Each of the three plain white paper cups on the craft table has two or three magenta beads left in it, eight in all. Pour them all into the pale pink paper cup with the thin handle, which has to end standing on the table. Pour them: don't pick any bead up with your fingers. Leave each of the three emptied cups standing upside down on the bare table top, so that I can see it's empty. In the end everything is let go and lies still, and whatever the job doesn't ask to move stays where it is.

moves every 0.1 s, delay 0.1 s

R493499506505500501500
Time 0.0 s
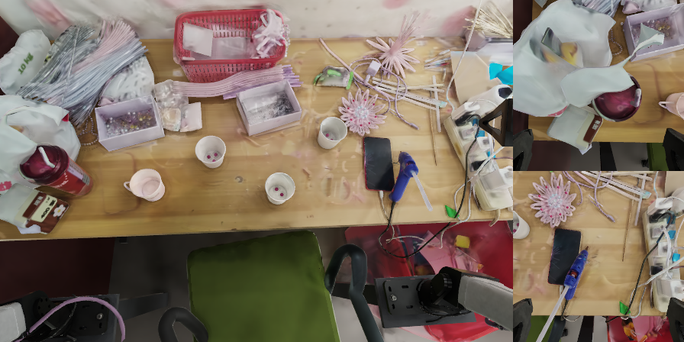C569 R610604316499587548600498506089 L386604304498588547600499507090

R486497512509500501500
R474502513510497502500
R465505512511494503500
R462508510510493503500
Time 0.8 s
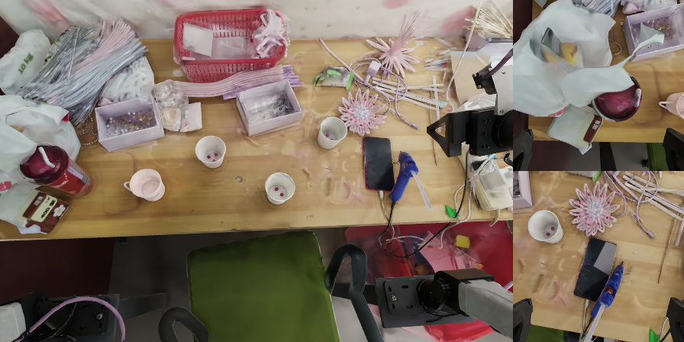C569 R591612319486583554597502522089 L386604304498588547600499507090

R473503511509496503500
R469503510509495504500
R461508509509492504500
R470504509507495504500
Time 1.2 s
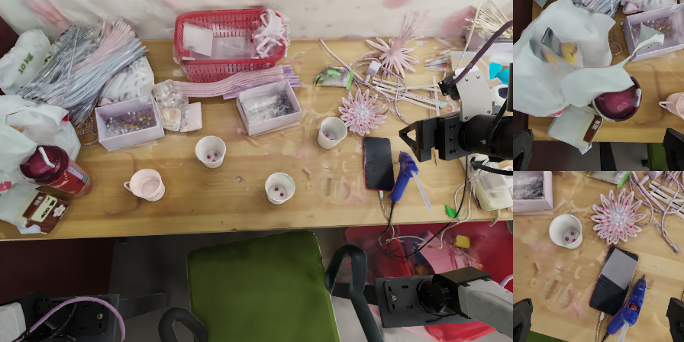C569 R580617320479581555595503531089 L386604304498588547600499507090

R470504510508495504500
R467504511509494504500
R459510509508492504500
R468506509507494503500
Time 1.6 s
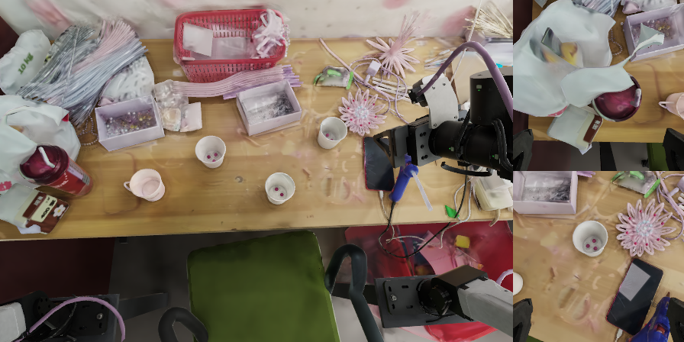C569 R570621321472578556591504540089 L386604304498588547600499507090

R468506511507495504500
R466507512508494504500
R459511510507492505500
R468508509506494504500
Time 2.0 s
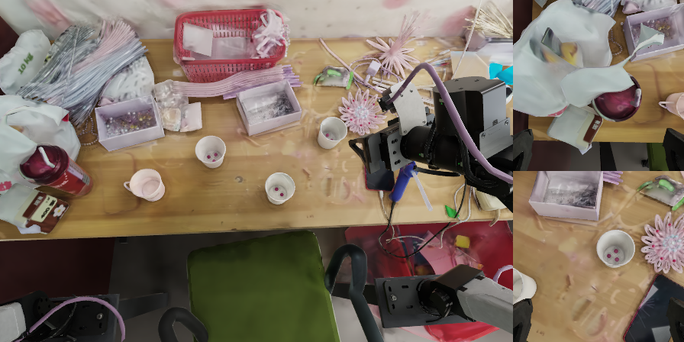C569 R559625321465575556587505549089 L386604304498588547600499507090

R467506509507494504500
R463505509508493505500
R456510508507491505500
R467508508506494504500
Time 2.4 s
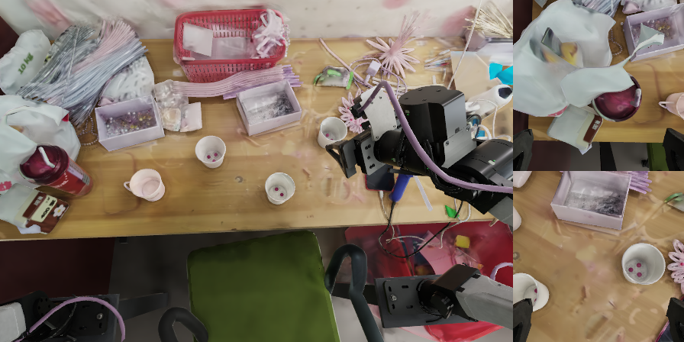C569 R548630322458572555582505557089 L386604304498588547600499507090

R467507508506494505500
R464506507507493505500
R456510506507490505500
R466508505506492504500
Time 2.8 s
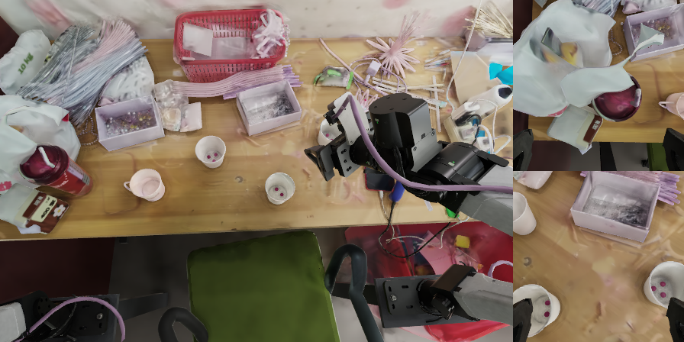C569 R538635323452570553577505564089 L386604304498588547600499507090

R466508506506492505500
R463507505507491505500
R455512504507488505500
R465509502506490504500
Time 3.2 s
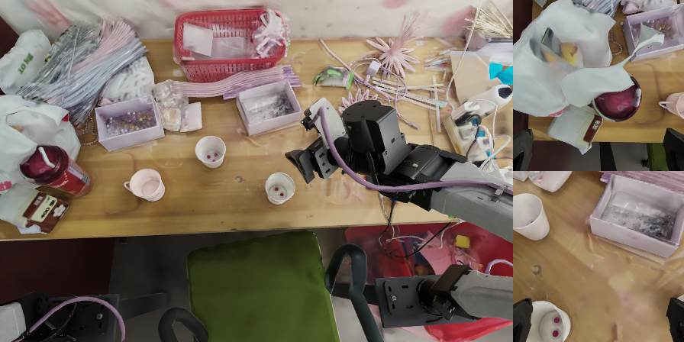C569 R528640323447568551572505569089 L386604304498588547600499507090

R464506504506490504500
R461504504507490505500
R453509504507488505500
R462503504506490505500
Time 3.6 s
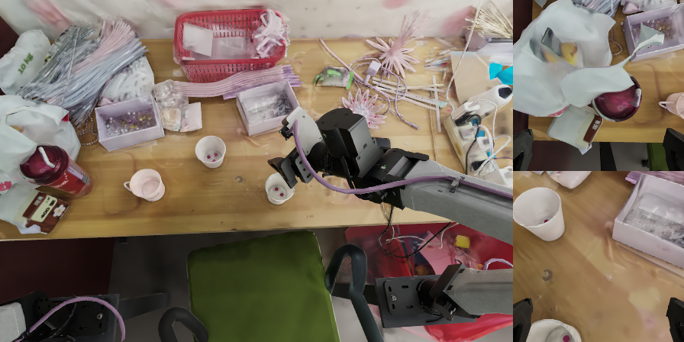C569 R519647323442567547565504576089 L386604304498588547600499507090

R461498506507490506500
R458496507508489507500
R449502507509487507500
R460502504507490505500
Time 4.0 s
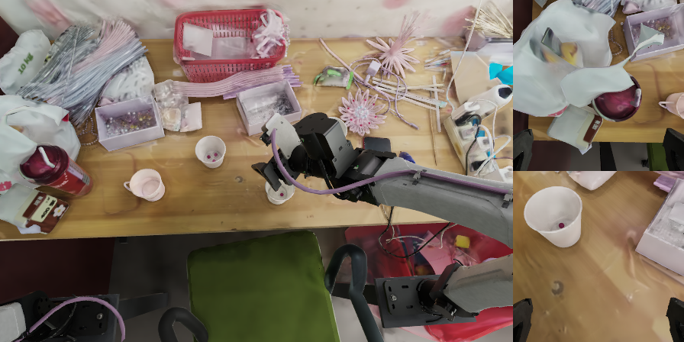C569 R509653323437565542558503581089 L386604304498588547600499507090

R465502503506491504500
R467499504506492505500
R465499506506492505500
R468502504505493504500
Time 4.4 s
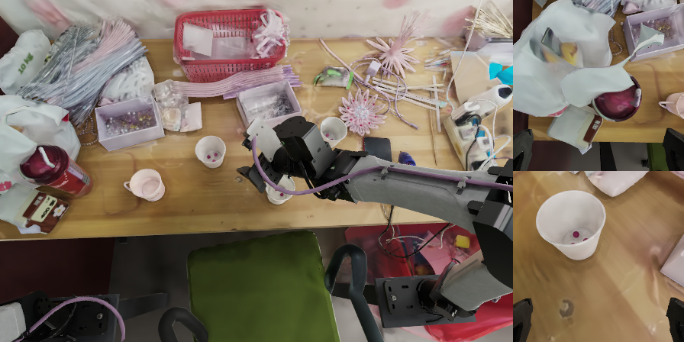C569 R500657323433563539552502586089 L386604304498588547600499507090

R473502502504493503500
R478498502504494504500
R480497503504495504500
R482497503504496504500
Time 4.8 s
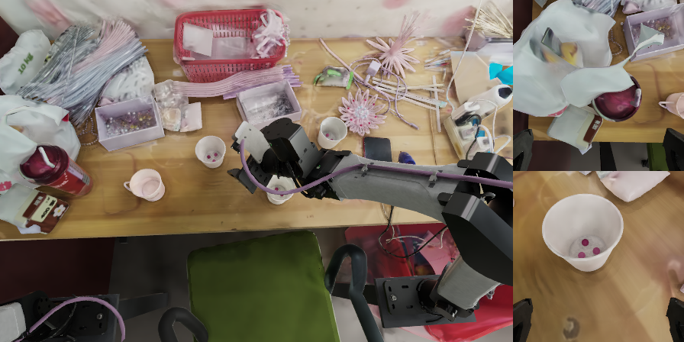C569 R495660324431563536548501588089 L386604304498588547600499507090

R481498503503496503500
R482498502503496503500
R482497502503496503500
R484498502503496503500
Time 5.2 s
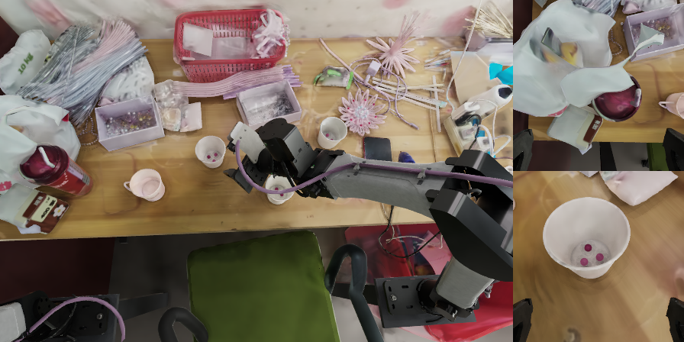C569 R492662324430562535546501589089 L386604304498588547600499507090

R486497501503497503500
R488496502503497503500
R489494501503497503500
R489494502503498503500
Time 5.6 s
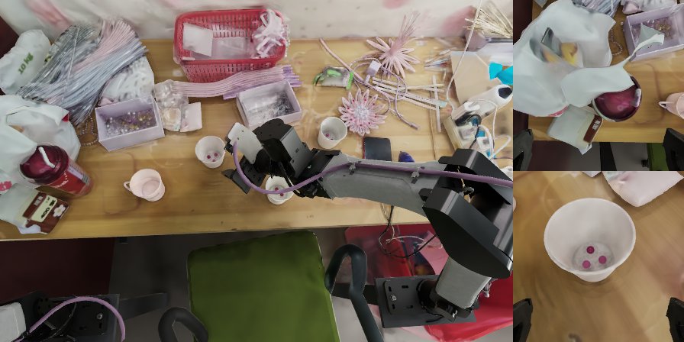C569 R491663324430562535545501589089 L386604304498588547600499507090

R489494502503498502500
R490494502503498502500
R492495501502498502500
R495497501
R498499500
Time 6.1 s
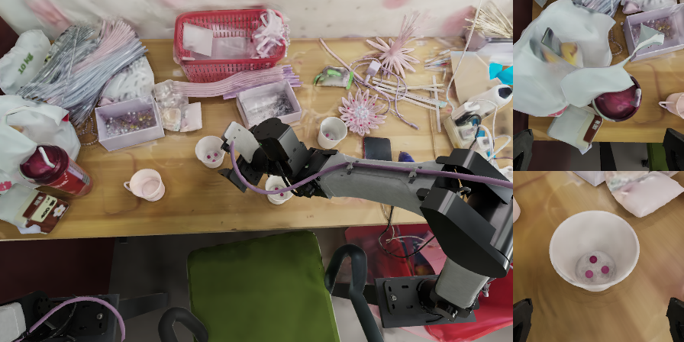C569 R489661324428560535544500590089 L386604304498588547600499507090

hold
hold
hold
R495500501
R491499503
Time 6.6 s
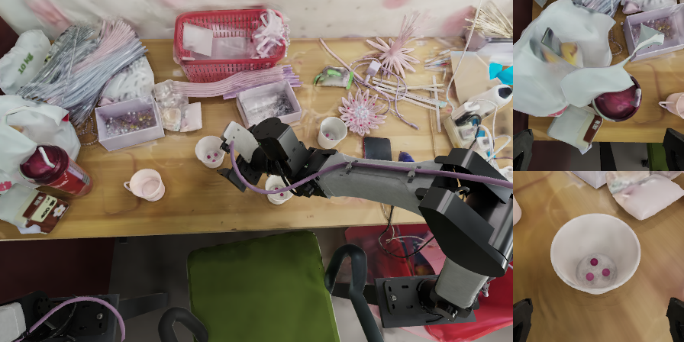C569 R488661325428560535543500590089 L386604304498588547600499507090

R483503506
R481508507
R488511504
R492515503498502497500
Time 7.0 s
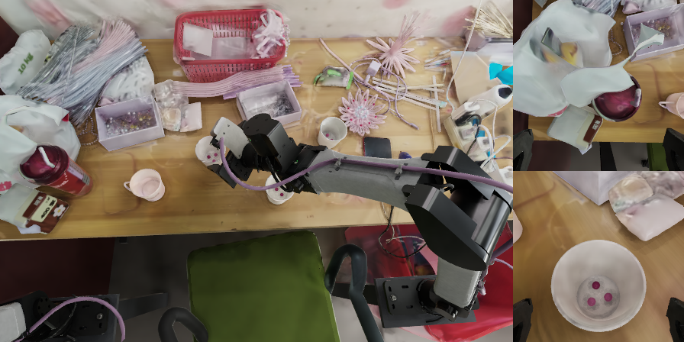C569 R482660327426557535542500591089 L386604304498588547600499507090

R494516503498502497500
R492515506498502498500
R494514505498502498500
R496511505498503498500
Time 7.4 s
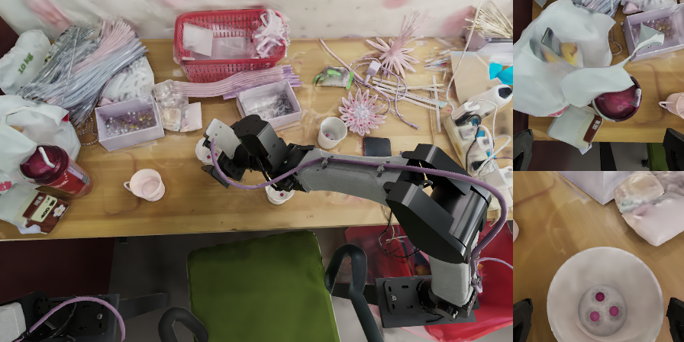C569 R478664328426558534541500591089 L386604304498588547600499507090

R497509504498503498500
R496508504499503498500
R497510503498502498500
R499511503498503497500
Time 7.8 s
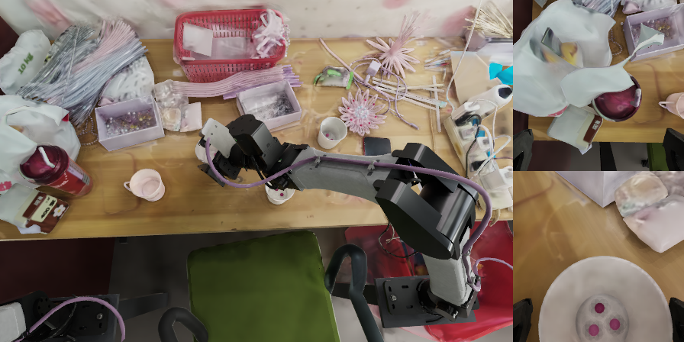C569 R475665329425557534541499591089 L386604304498588547600499507090

R500510503498503497500
R502508502498503498500
R503507501498503498500
R504507501498503498500
